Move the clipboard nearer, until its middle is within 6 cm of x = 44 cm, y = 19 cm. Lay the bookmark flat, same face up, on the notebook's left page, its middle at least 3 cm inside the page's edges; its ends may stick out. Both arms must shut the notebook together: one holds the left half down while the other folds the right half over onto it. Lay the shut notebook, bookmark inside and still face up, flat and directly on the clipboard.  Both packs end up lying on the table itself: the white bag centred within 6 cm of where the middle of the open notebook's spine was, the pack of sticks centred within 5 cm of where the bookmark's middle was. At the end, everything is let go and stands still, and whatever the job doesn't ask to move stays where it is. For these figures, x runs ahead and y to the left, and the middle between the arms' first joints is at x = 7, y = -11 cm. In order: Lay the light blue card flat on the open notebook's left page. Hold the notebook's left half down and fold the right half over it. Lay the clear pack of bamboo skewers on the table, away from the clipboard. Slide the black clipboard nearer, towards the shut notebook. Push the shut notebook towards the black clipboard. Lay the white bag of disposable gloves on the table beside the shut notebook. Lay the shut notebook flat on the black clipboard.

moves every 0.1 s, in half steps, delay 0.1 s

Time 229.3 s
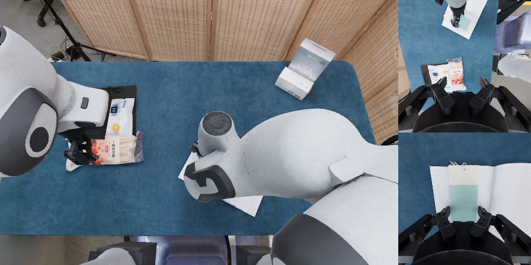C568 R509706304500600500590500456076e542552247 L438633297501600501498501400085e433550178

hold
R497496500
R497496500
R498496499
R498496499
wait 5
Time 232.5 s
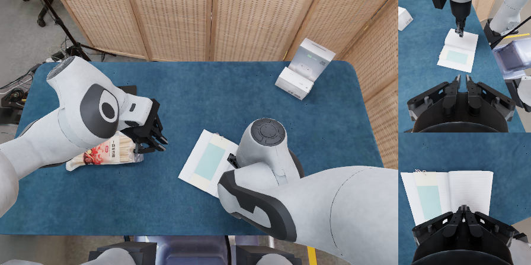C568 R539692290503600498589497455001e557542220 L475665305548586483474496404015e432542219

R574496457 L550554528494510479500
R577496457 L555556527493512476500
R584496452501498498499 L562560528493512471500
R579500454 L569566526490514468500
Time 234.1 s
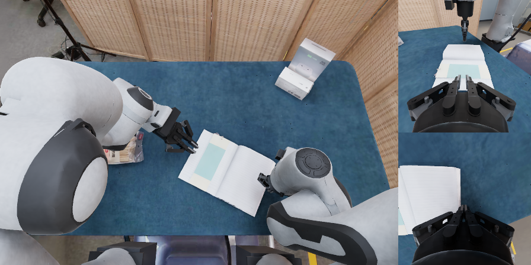C568 R561701278503600499590497456001e569543223 L495694311571560464455499411015e448560263

R510528500 L509520508499500492500
R510522500 L509516505499500492500
R510520500 L506516505499500494500
R510520500 L506518505499498494500
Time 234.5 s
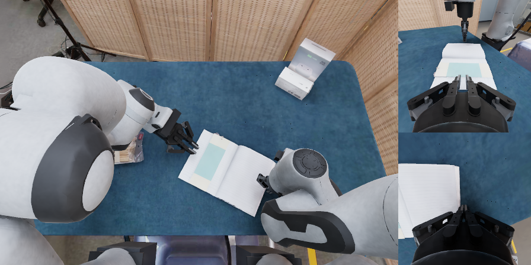C568 R560703278503600498589496454001e565543228 L496697312571559463454499411015e448562266

R510520500 L506520505499498494500
R510520500 L505522507501498493500
R508516499 L505518507501498493500
R510514498 L505512507
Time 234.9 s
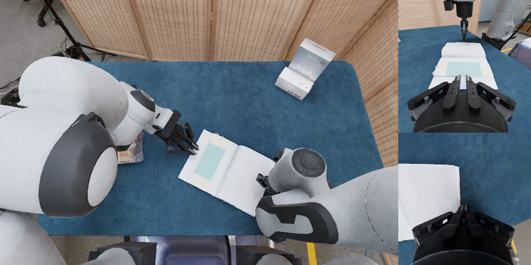C568 R560705279503600498589496455001e562544231 L496699311572559463454499411015e449563267

R513510497 L505508507
R511508499 L505504507
R511508499 L505502507
R508508499 L505502507
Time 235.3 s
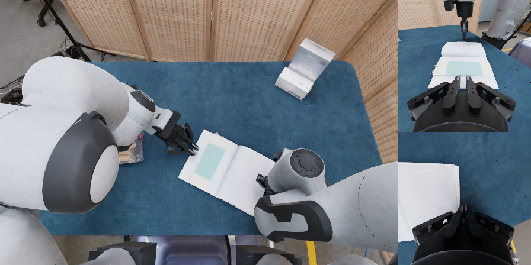C568 R561705278504600497589495455001e561544232 L496700312572559463455499411015e449564268

R507506501 L503504505
R504504501 L503504503
R504502501
R504502501
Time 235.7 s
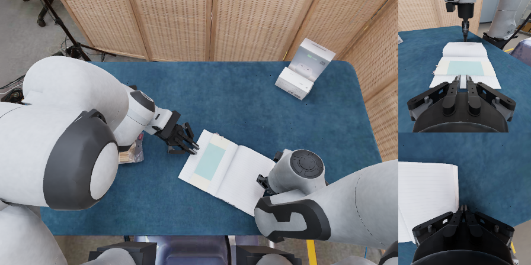C568 R561706278504600497589495455001e560544233 L496701312573558464455501410015e448564269

R504502501
R504502501 L500496500
R504502501
R504502501
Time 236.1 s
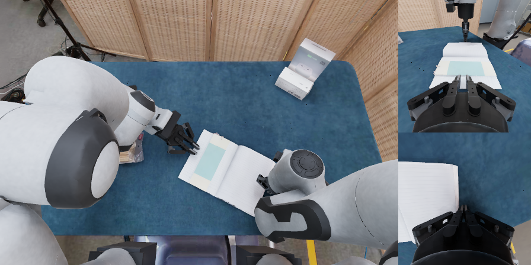C568 R561706278504600497589495455001e560544233 L497700313574557464455501411015e448565269

R504502501
R504502501
R504502501
R500502503 L500506497
R499502504 L500512497
R495502506 L501520496499502502500
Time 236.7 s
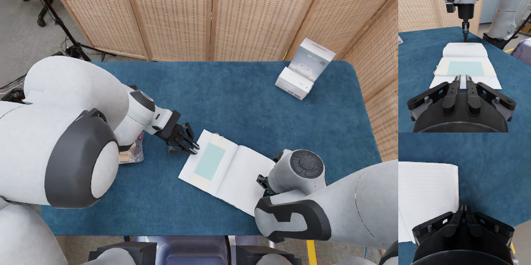C568 R561706278504600497589495455001e560544233 L497700312574557464455501411015e448565269

R491502508 L501524496
R491502508 L503522497
R488502511 L503522500
R485502511 L504522501
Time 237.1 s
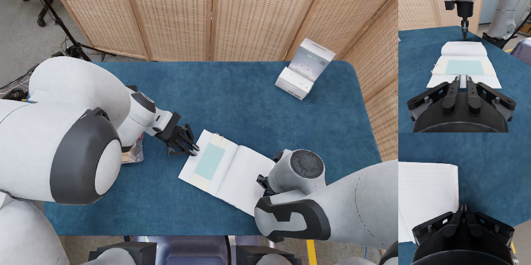C568 R561706278504600497589495455001e560544233 L496703312573557463455500411015e448566270

R484502513 L504520501
R480502515 L503516503
R476502517 L503514503
R476502517 L503514503
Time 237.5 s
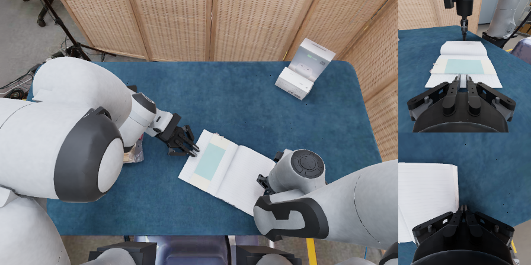C568 R561706278504600497589495454001e560544233 L497704311573556462454500411015e449567271

R477502515501496496499 L503514503
R477502515501494496499 L503514503
R477502515501494496499 L503514503
R476502517 L502514501
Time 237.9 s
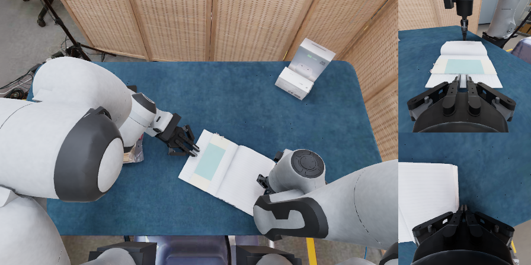C568 R561706278504600497589495454001e560544233 L497704311574556462454500411015e449567271

R476502517 L502514501
R476502517 L502514501
R476502517 L500514500
R476502517 L502514501
R476502517 L500514500
R476502517 L500514500
R476502517 L500514500
R476502517 L500514500
R473496517503498497499 L500514500
R472490518503498500499 L500514500
R469482519 L500514500
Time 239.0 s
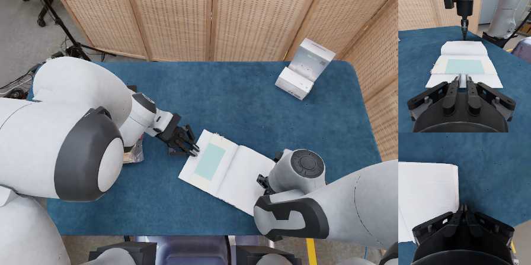C568 R561706279504600498590495456001e560544233 L497704312574556462455500411015e449567271

R474474515 L500514500
R475460511 L501514498
R475448511 L501514498
R473432514505504504499 L501514498
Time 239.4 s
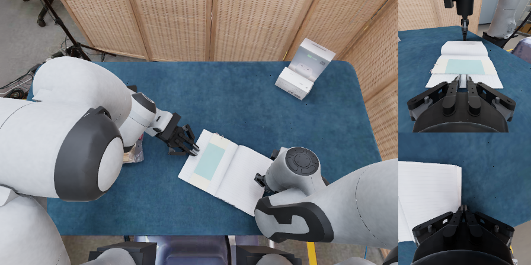C568 R560705279506600497590493457001e562544230 L497704312574556463455500411015e449567271

R469420516506504505499 L501514498
R462410518506504505499 L501514498
R455404523508504506499 L501514498
R447402526508504506499 L503514497
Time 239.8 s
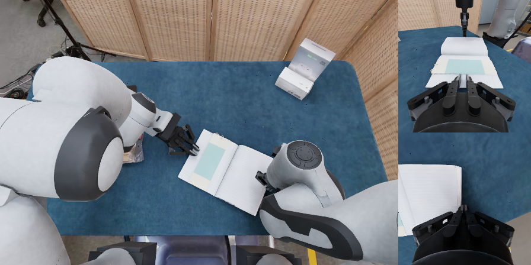C568 R559697280507600495590492457001e569543218 L497704312574556463455500411015e448567271

R439402527511502506499 L503514497
R432404529509504505499 L504514495
R425408529508504506499 L504514493
R416416529506504508499 L505514491
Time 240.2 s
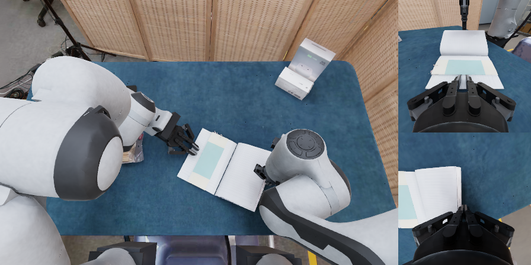C568 R556688283507600496590492457001e575543207 L496704313574556463455501411015e448567271

R411422530506502508499 L505514491
R404430532503502505499 L505514491
R400436534503504503499 L506514489
R391446537503504500499 L506514489
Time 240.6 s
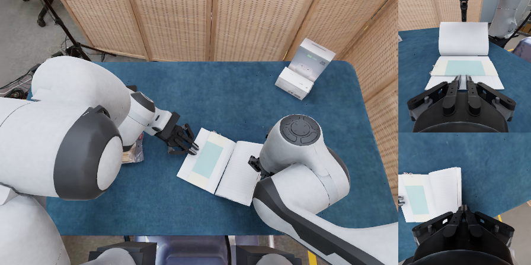C568 R549677287508600496590492457001e578544202 L496704313574556463455501411015e448567271

R389456538501504498499 L506514489
R387468539498504493499 L506514489
R391482537493504489499 L506514489
R402502533488506483499 L506514489
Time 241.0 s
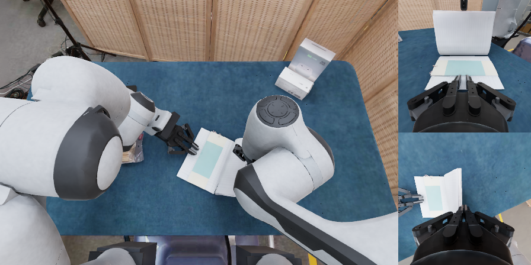C568 R535668294508600499590492458001e576544205 L496704313574556463455501411015e448567271

R415514528485506477499 L506514489
R422526526483506476499 L506514489
R428532524483508473499 L506514489
R435538522483508476499 L506514489
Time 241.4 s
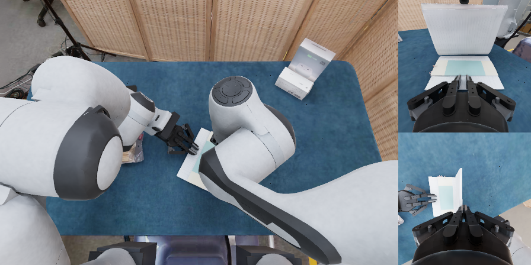C568 R521666300515599496590485459001e565542216 L496704313574556463455501411015e448567271

R442542520484508479499 L506514489
R450548516486508483499 L506502489
R459550512489510485499 L506490489
R473534504490508490499 L490486497
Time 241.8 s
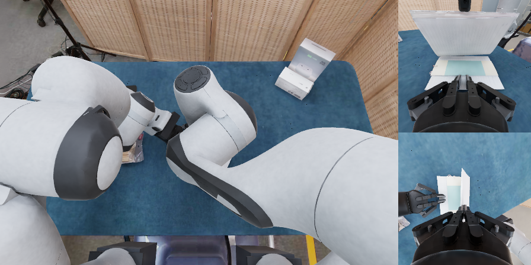C568 R509670306519598493589480460001e553543225 L496704313574556463455501411015e448567271

R486516499492506494499 L472480506
R480502496495500503499 L448470519
R464488499497494513499 L426458530
R433486502501488524540 L393430544
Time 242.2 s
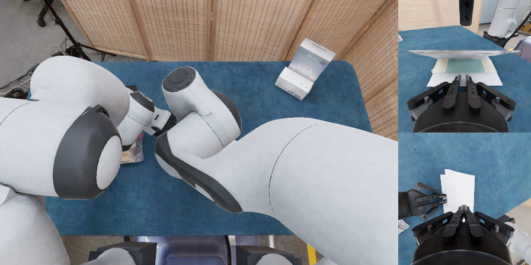C568 R507673306521597491589478460001e547544229 L494703314574557464455501411015e447567271

R412490506503482531540 L374402552
R394498503505478535540 L354386558498498506500
R384506503505478535540 L344382560497494510500
R380512504505476535540 L334404529496486520535
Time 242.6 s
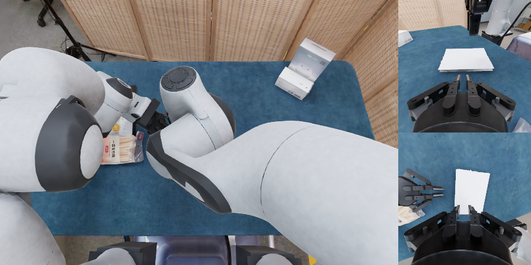C568 R494673307506600495595493469028e546545229 L477696324573558465456502410015e441565271

R378514506505476535540 L326426497496478527535
R375514511505476535540 L325450457496470533532
R372512514505476535535 L326466431498466537523
R371512515505476535525 L329476416500462541514
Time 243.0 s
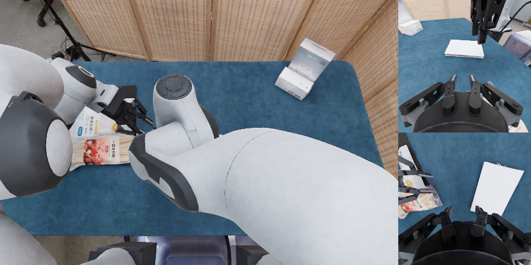C568 R476677307488599497598512481064e539546231 L451689328569567474466498406040e434560265

R369510517506476536516 L331476410501462543505
R371510518506476536507 L334474409502460541500
R371510521506476536500 L337472412502460541500
R380508523506476536500 L338474413504460539500
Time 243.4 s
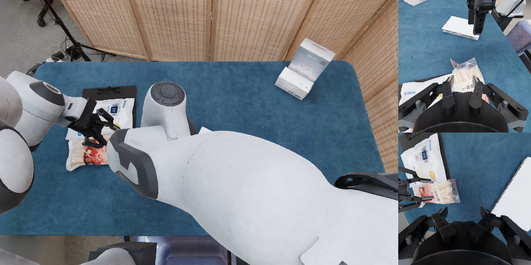C568 R455680307468595496595532496084e530551236 L420691317555583488487494401049e428552254

R387506524506476536500 L341476413504460539500
R404510522507478532500 L341480416504460539500
R417514522507482529500 L342484421505460538500
R439524520505488522500e481534549 L359490438505464532500
